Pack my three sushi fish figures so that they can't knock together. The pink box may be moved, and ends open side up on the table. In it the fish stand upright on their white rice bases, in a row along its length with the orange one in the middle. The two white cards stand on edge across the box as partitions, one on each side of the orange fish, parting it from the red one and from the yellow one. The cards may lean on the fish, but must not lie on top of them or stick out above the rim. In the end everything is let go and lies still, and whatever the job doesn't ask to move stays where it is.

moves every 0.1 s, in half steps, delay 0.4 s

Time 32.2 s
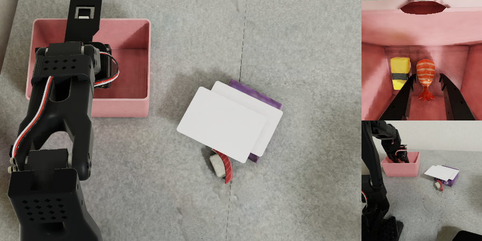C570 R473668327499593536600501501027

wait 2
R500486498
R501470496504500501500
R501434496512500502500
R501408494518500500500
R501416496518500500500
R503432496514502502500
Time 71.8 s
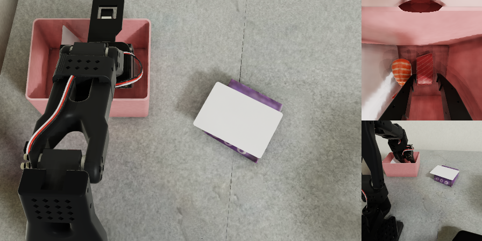C570 R480668327503593536600497501024

R507430495514504500500
R506460497508502499500
R506486499
R504498497
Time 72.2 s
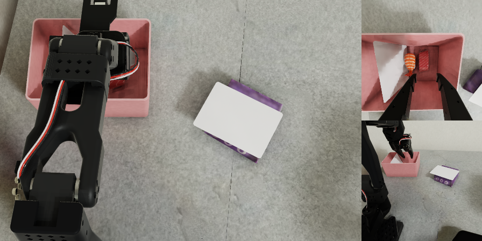C570 R480655326503591542600497500024

R504498499
R504496499
R504496499
R502498498
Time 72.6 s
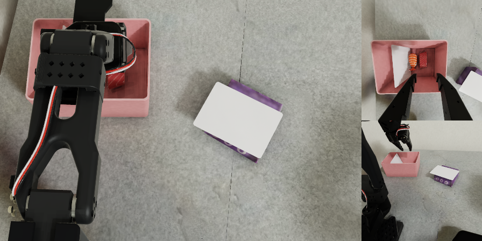C570 R480649326503588547600497500024

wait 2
R524496485510482483500
R544494470519464466500
R565492452523458449493
R576488444525454431493
R576496442519460420492
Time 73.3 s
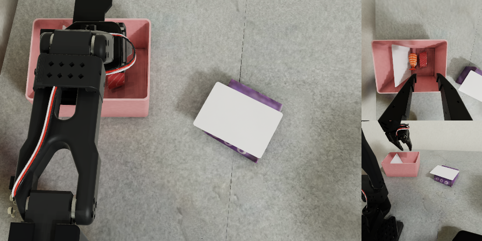C570 R480648325503588548600494504024

R572504445512466413495
R549528462504470424495
R529550478497474435500
R512550487494480457500
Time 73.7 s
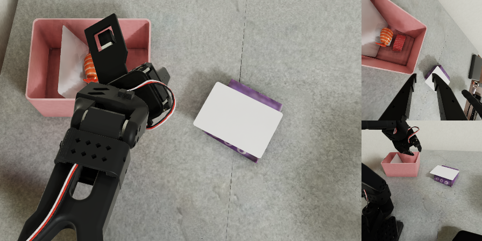C570 R494647315520574564581450532018

R501544490491488477500
R501524496495494489500
R501514496
R500504498
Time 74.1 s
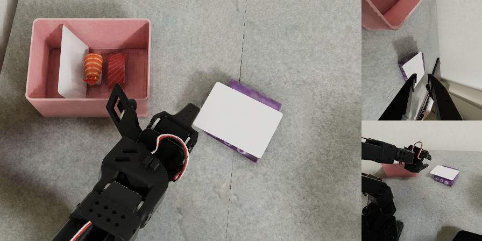C570 R503652309540553575533416543013

hold
hold
R500504498
R500508498502500498500
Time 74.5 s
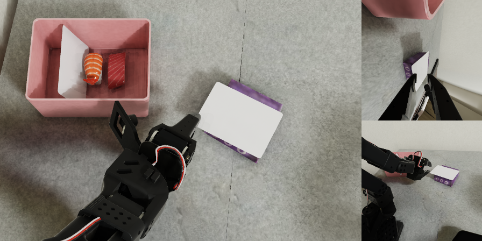C570 R503656309541552575525415546013

R500512500504500497500
R500514498504500497500
R499516496
R498518498500500498500
R500516500
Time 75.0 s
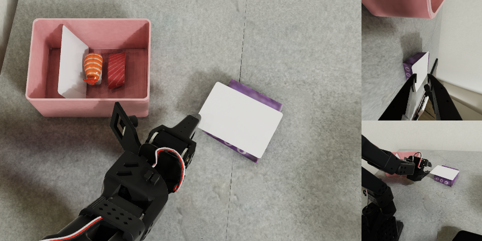C570 R503656309542549576524413543013

R500520500500500500500
R503512504504500497500
R505510507504500497500
R506502513511500493500
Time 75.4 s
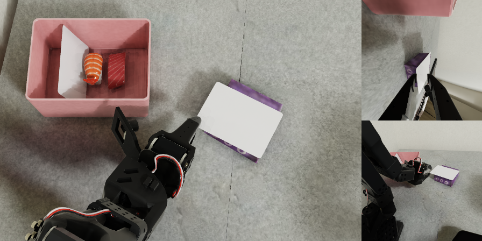C570 R503659308543547578522412541013

R508500515513500492500
R506502513509500493500
R505500511509500495500
R503500506504500497500
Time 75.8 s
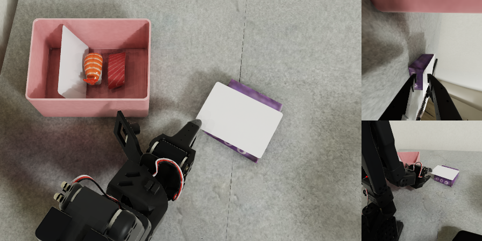C570 R504661309544542579520409538013

hold
hold
hold
R500496500500500500487
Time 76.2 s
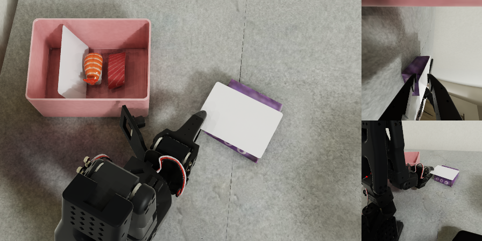C570 R505661312545535582516406531013

R500492500500500500487
R500488500502500498495
R497494496502500498500
R499494496506500497500
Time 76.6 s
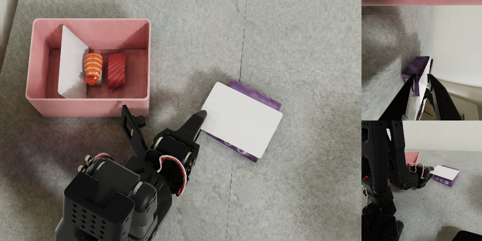C570 R505661312545534582516406530009

R499492496506500497500
R498494498506500497499
R500492498509500495499
R500496498509500495499
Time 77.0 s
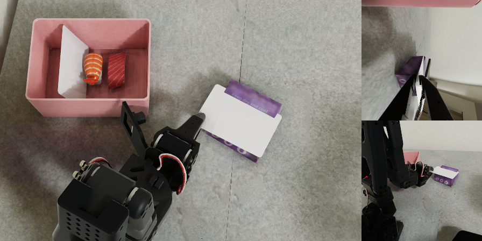C570 R505658312546530584514405527002

R500496500509500495499
R500486500
R500470500
R500476500
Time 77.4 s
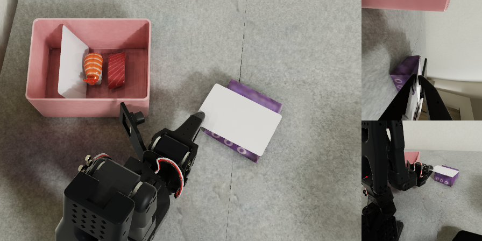C570 R505657312547523585511403521001

R500490500
hold
hold
R500484498
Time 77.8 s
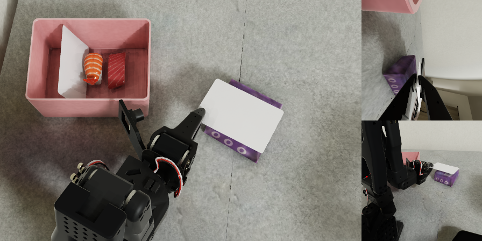C570 R505653312547520586509402518001

R500468500
R498452502502500498499
R496446501500498498499
R492442503499494494499
R487444504493492489499
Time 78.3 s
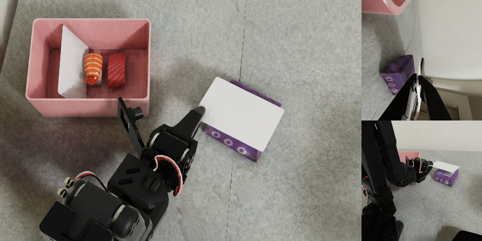C570 R505651312547521586510402519001

R479450507480484481499
R471458508467476475499
R457474508451464471499
R451486508442452466499
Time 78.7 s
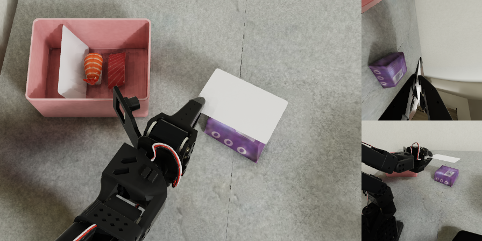C570 R505643311546527584509404526001

R448494509442444466499
R446502509442440468499
R447508507442436468499
R449508507443432470499
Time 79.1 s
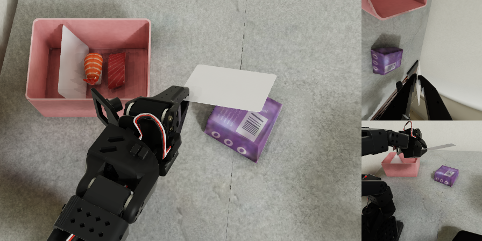C570 R499637312536547581483418555001

R451510506447430473499
R451510506449428475499
R449510505451424477499
R451510506452422479499
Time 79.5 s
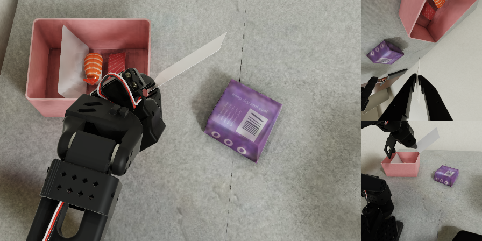C570 R488638313518573566438457565001

R459508505461436487499
R465508503469448490499
R479504503484470496499
R492502503496492499499
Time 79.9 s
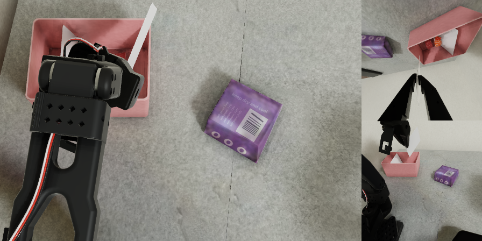C570 R479640314505592539405492530001

R494500499
R494502499
R494500499
R494500499
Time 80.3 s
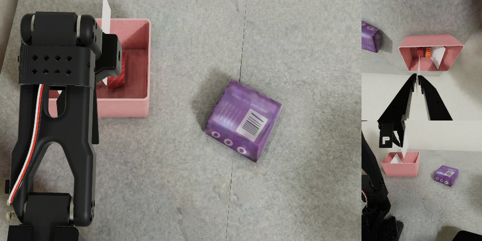C570 R474641314502597524400501502001

hold
hold
hold
hold
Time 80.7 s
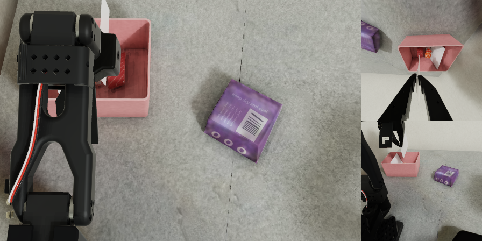C570 R474641314501597523400501502001

hold
R494516501492500501499
R487530504484500500499
R491540509480500499499
R496544512482500500499
R499542508486502500499
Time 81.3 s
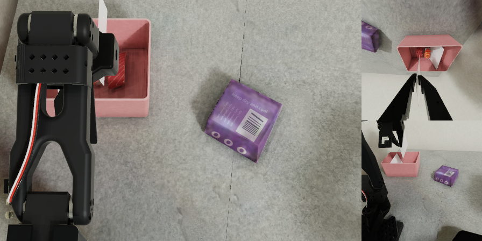C570 R473642314501598522400501501001

R499538506488502500499
R499534504492502499499
R499530504494502499499
R500526502
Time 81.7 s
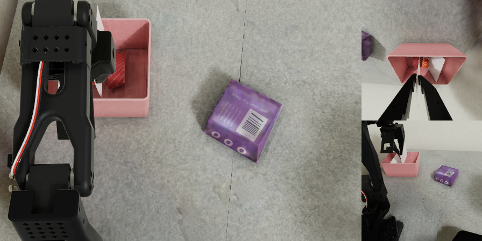C570 R472650316501600508400501498001

R500526502
R500520500
R500518500498502500499
R500510500
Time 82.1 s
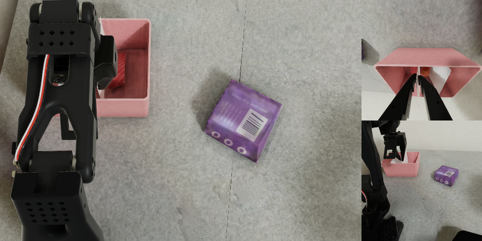C570 R472656316501600503400501498001

hold
hold
hold
R500502500500502500514
